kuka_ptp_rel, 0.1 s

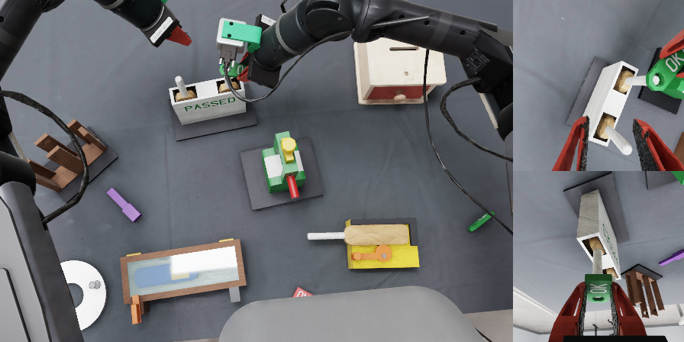R joints 40 170 -104 5 -60 -10, 545 39 214, 12 50 -86, -97 25 1, 24. L joints -45 165 -131 -25 78 29, 598 144 260, -1 -45 -89, -86 -44 24, 31. Camera 211 64 921, 22 -3 -98, -12 -99 0

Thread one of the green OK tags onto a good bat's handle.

R: PTP_REL {A1 -0.09, A2 -0.08, A3 -0.01, A4 -0.01, A5 0.03, A6 -0.10}
R: GRIP(0.2)
L: GRIP(31.7)
